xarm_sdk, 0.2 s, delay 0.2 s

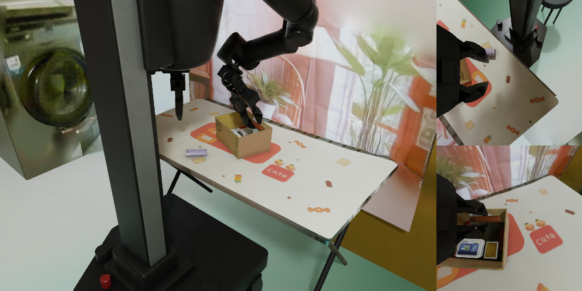R 343 -71 95, 45 -19 -87, -80 34 -49, 20. L 160 171 127, 0 0 -100, 71 71 0, 57. Camera -644 -723 672, 66 57 -50, 65 -76 0
right.set_servo_cartesian([343.1, -70.6, 95.4, -150.5, 0.3, -113.1])
right.set_gripper_position(186)
left.set_servo_cartesian([159.6, 171.2, 127.4, -180.0, -0.2, 134.9])
left.set_gripper_position(523)

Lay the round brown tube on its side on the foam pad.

right.set_servo_cartesian([350.8, -71.4, 55.8, -150.3, 0.4, -113.0])
right.set_gripper_position(83)
left.set_servo_cartesian([159.5, 171.2, 127.4, -180.0, -0.2, 134.8])
left.set_gripper_position(525)
